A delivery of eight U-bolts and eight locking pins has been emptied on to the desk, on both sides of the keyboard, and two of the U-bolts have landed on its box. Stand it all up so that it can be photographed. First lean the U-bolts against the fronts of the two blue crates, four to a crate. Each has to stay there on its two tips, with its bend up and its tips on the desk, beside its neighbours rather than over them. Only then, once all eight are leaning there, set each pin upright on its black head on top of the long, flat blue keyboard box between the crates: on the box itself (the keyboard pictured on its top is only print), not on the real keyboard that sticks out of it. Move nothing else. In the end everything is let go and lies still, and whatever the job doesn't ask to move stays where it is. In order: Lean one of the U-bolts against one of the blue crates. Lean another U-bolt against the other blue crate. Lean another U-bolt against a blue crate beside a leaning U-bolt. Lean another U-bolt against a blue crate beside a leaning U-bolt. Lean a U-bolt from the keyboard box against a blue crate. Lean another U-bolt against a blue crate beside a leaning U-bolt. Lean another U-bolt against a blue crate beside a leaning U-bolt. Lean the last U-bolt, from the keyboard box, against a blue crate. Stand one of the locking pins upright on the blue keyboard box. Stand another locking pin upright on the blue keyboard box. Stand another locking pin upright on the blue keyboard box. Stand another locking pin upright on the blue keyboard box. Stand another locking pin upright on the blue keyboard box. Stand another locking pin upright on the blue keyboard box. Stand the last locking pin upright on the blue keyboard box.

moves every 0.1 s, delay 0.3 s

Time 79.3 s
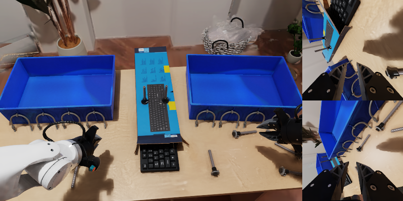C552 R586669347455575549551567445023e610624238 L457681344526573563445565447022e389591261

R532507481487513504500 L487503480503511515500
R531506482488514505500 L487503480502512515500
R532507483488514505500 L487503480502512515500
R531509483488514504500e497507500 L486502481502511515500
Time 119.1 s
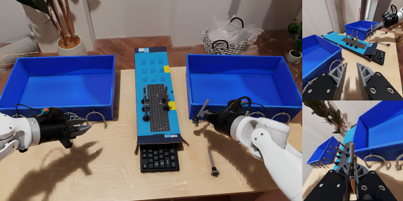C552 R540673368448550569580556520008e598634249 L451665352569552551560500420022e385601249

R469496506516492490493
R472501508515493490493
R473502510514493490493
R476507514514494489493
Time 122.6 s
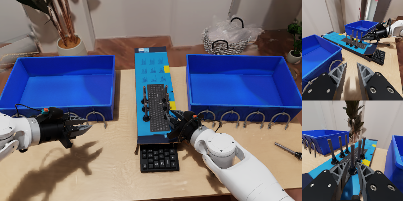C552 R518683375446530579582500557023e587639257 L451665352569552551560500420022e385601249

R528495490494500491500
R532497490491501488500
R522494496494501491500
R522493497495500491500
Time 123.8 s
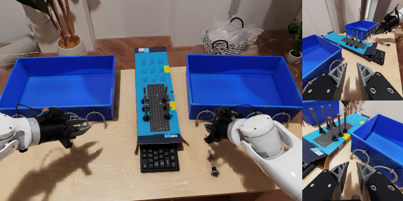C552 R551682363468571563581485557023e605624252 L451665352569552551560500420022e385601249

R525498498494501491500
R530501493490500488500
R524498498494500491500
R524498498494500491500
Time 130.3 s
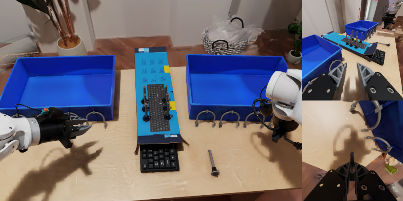C552 R612681349529596501562481576008e598586279 L451665352569552551560500420022e385601249

R465489506507498511493
R463491506507498511493
R463493506506498512493
R463494505506498512493
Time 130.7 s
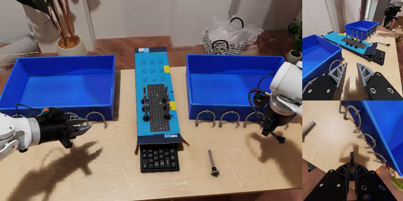C552 R596674351511599512563484576008e604583272 L452665352569552551560500420022e385601249

R464495506507498511493
R463496505507498511493
R464497505507498511493
R463497505507498512493
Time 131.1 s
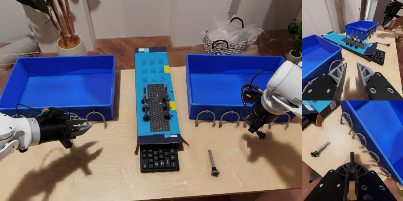C552 R581671354494598521563488576008e607585269 L451665352569552551560500420022e385601249

R464497504506498512493
R464497504506498511493
R464498505507498511493
R463499504507498511493
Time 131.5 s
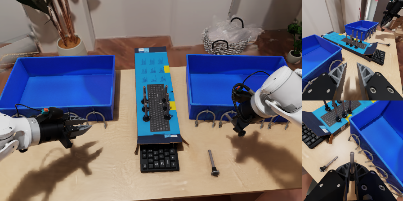C552 R566670356477592530563491577008e609588267 L451665352569552551560500420022e385601249

R464499504506499511493
R463498504506498511493
R463498504507498511493
R463499504507498511493
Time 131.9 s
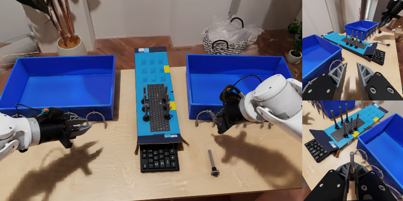C552 R551669358461584538563494578008e609592266 L452665352569552551560500420022e385601249

R462500504507498511493
R463499504507498511493
R463500504506498511493
R463500504506499511493e492521504
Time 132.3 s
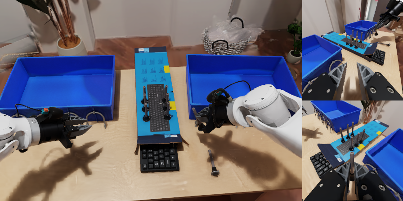C552 R536668361447572545562496579008e608596267 L451665352569552551560500420022e385601249

R464500505507499511493e490523504
R464501505507499511493
R465502506507499511493
R466503505507499510493
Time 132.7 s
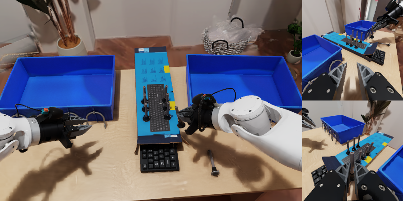C552 R521667362436558550560498580008e605602269 L451665352569552551560500420022e385601249

R468507505506499509493
R470509504505499508493
R475510504504500506493
R485513503503500504493
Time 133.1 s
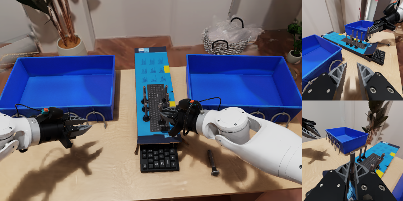C552 R506667365427541554559499581008e599610272 L452665352569552551560500420022e385601249

R492514502e489516500
R496515502501500501493e492514498
R496510502
R498507501
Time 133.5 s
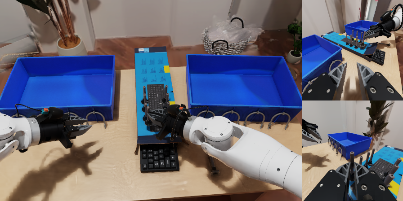C552 R497672366423532555558500581008e593616275 L451665352569552551560500420022e385601249

R499506501
R499507500
R500509500
R500509499
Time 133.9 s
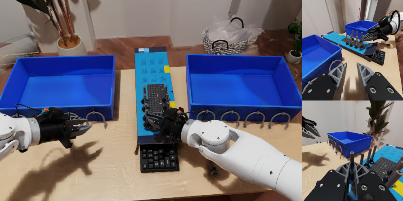C552 R496675366423531555558500581008e591620274 L451665352569552551560500420022e385601249

R500508500
R500504500
hold
hold
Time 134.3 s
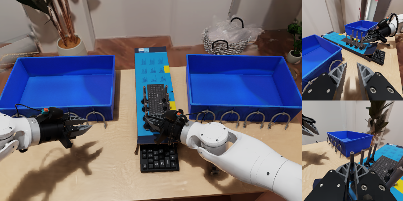C552 R496678366423531556558500581008e590621275 L452665352569552551560500420022e385601249

hold
R500502499
R500503499
R500502500500500501516
R500501500501500501516
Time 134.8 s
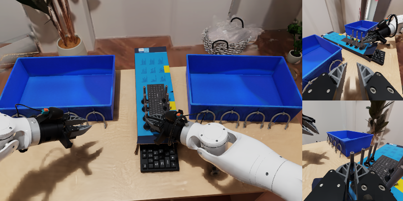C552 R496679366423531555558500581008e589621275 L451665352569552551560500420022e385601249

R500501500500500500513
hold
hold
hold
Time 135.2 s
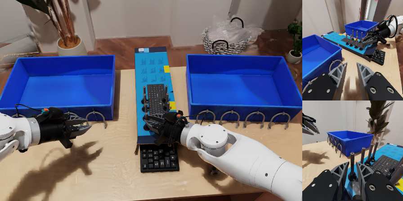C552 R496679366422530555558500581022e589622275 L451665352569552551560500420022e385601249

hold
R510493494
R521487487
R528490485493502497500
R527494486486503495500
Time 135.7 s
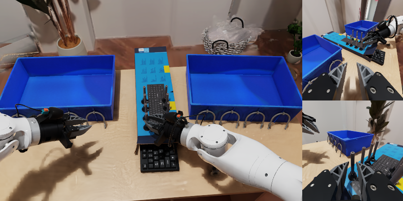C552 R497679365422531555558500581023e590621274 L451665352569552551560500420022e385601249

R523494489484503495500
R520497491484504494500
R519498492484504493500
R519498492484504493500
